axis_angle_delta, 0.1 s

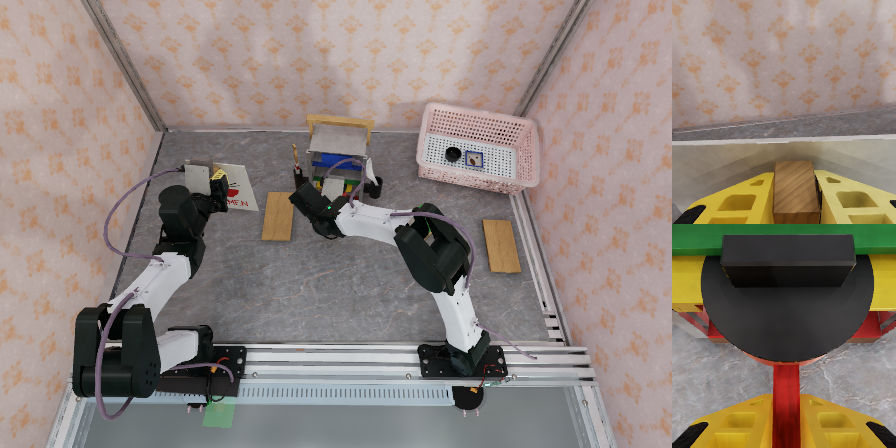R 392 5 69, 69 -8 -72, -12 -99 -1, 12. L 386 281 230, 98 -13 -15, -13 -99 0, 18. Camera -165 -1 939, 50 -1 -86, 0 -100 1

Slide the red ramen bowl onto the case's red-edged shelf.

right position: 0.3 -0.9 -1.4; rotation: -0.18 0.97 0.17 3.1; gripper: 0.0
left position: 0.0 0.0 0.0; gripper: 0.0
